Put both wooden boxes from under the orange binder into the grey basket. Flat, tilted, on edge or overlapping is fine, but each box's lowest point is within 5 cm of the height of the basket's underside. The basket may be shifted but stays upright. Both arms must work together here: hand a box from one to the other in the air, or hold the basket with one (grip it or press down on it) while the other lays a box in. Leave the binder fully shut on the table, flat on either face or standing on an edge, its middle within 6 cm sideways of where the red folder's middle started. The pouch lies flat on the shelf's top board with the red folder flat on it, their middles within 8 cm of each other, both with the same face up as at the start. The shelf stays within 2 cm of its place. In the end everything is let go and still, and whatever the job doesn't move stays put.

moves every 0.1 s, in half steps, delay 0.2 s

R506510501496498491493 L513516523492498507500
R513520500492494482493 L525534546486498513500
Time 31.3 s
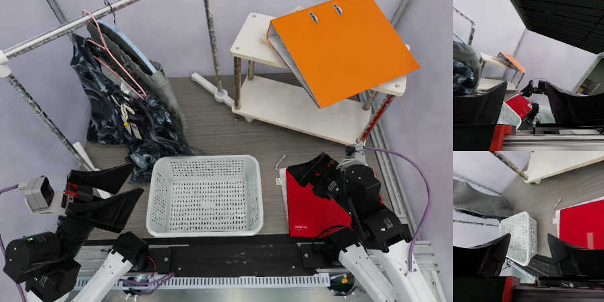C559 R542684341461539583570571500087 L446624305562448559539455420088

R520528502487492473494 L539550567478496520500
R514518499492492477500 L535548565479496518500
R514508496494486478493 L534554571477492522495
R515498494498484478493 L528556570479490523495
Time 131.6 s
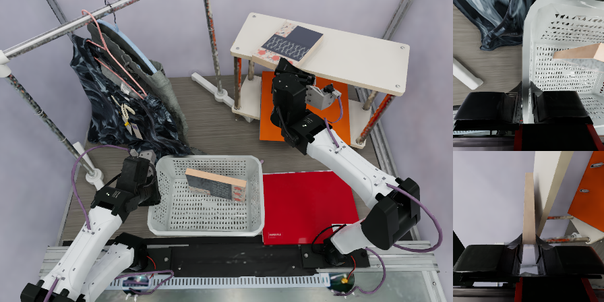C559 R534640401529508595503599490022 L434715335512584552599488498016

R517380418522472494490
R515384406522466489490
R513398400524464486490
R507418404522462480490
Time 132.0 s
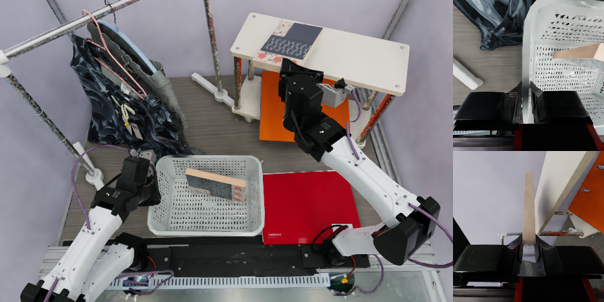C559 R534633393519507598511599491022 L434715335512584552599488498016

R499440410521462475490
R491448416520460472490
R489454419520460472490
R490450417523460474490
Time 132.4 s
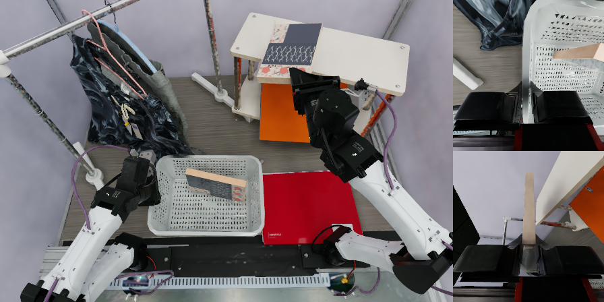C559 R535628377497503600529596498022 L434715335512584552599488498016

R489450419526462473490
R488450421528462474490
R485454426529462475490
R484458430529462475490
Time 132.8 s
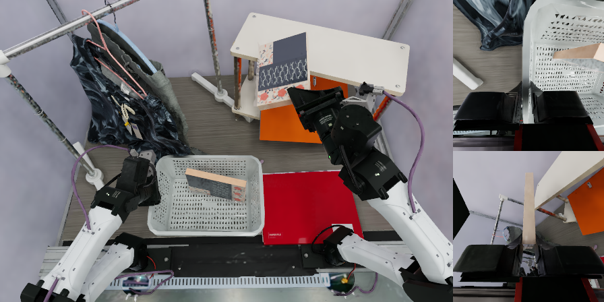C559 R532629365479504598545589506022 L434715335512584552599488498016

R483462431529462475490
R482464433532464474490
R480464437534462475490
R479466438534464475490
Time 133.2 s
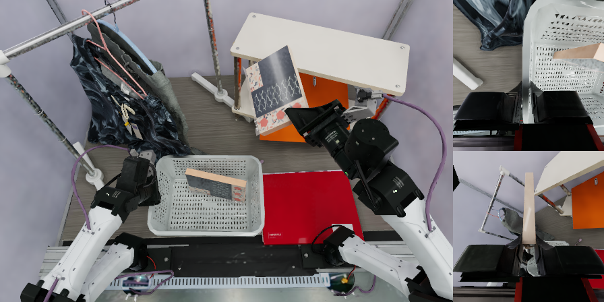C559 R529632354459507591558579520022 L434715335512584552599488498016

R478468445533464477490
R476470448535464478490
R470472454536462481490
R467474460536464481490
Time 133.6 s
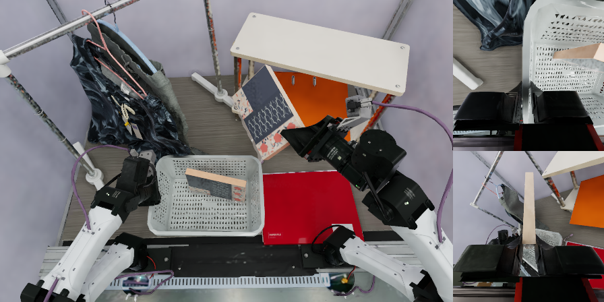C559 R525637343442511581566565538022 L434715335512584552599488498016

R458474468537462482490
R453474474536462483490
R448476483538462484490
R443474487539462487490
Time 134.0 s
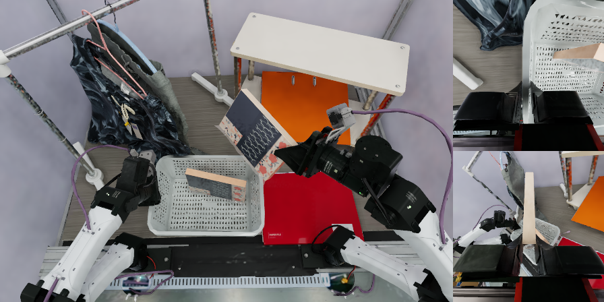C559 R520643335428518567566550557022 L434715335512584552599488498016

R433480493539462487490
R427484497536462488490
R424484497537462490490
R421480498540462494490
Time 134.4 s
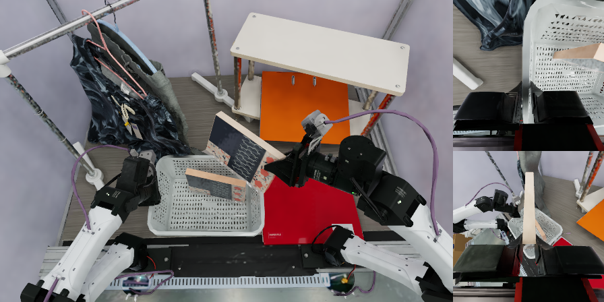C559 R511651328417527549556532576022 L434715335512584552599488498016

R421484498541464495490
R417480498541464500490
R419476502540466506490
R418478508538470509490
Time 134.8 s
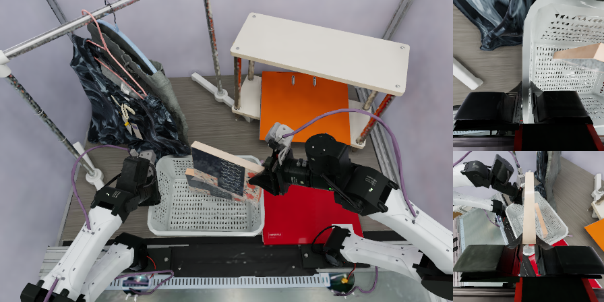C559 R503661324414539534544520588022 L434715335512584552599488498016

R425488512536474513490
R427496513534476514490
R435486515531482519490
R443492521525490525490
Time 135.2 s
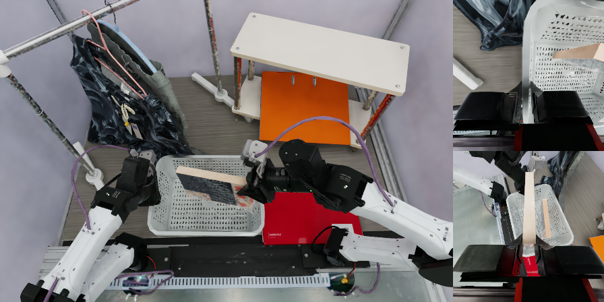C559 R495672321414546522528508596022 L434715335512584552599488498016

R450496525522494530490
R453500527519498533490
R456500526519500533490
R455494528518502537490
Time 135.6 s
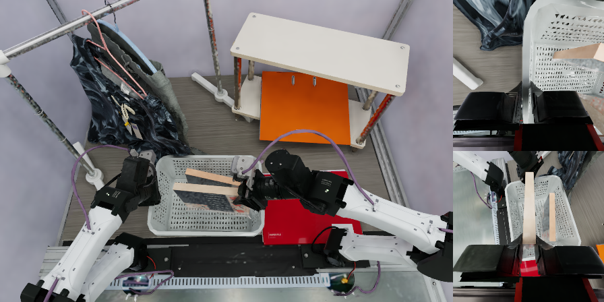C559 R493685319415551516521503598022 L434715335512584552599488498016

R452488529519502540490
R457486529518502537490
R458478527516504534490
R458468527516504534490
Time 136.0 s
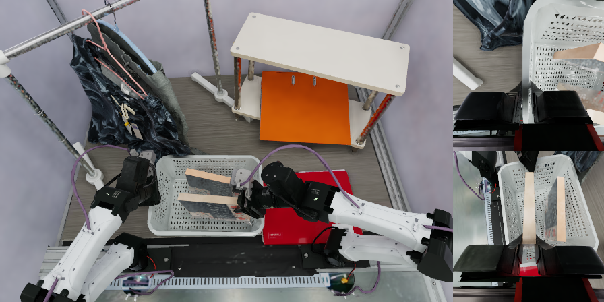C559 R493700319417553515520503598022 L434715335512584552599488498016

R457454529514504533490
R462462527513504527490
R468468526509506521490
R471474523508506518490
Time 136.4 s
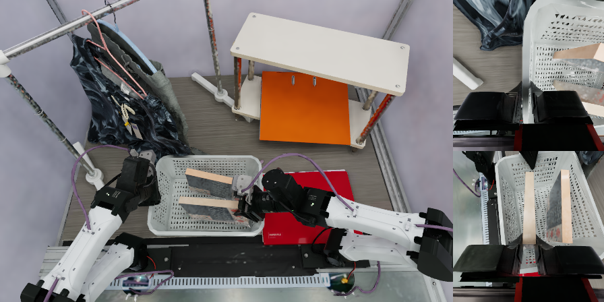C559 R493706319415550516519502598022 L434715335512584552599488498016

R474478522508506515490
R479484523506506515490
R481488522505506512490
R484492521504506509490
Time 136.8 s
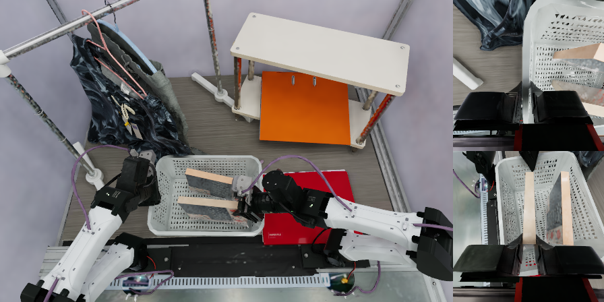C559 R492706319414549516519501598022 L434715335512584552599488498016

R485496519502506508490
R487498520502506505490
R487498520502506505490
R488496518502506505490
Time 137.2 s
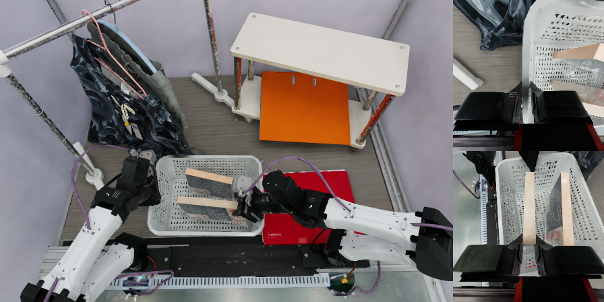C559 R491707319413547516519501598022 L434715335512584552599488498016

R490496519500508504490
R490496518500508504490
R490496518500508504490
R490496518500508504490
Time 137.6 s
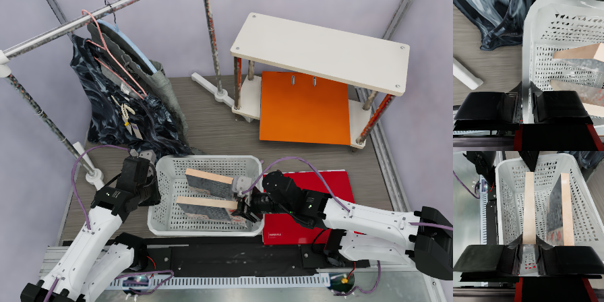C559 R491707319413547516518501598022 L434715335512584552599488498016

R490496518500508504490
R490496518500508504490
R490496518500508504490
R492494519501506503490
R494494515501506503490
R498494512501506503490
R499492511501506503490
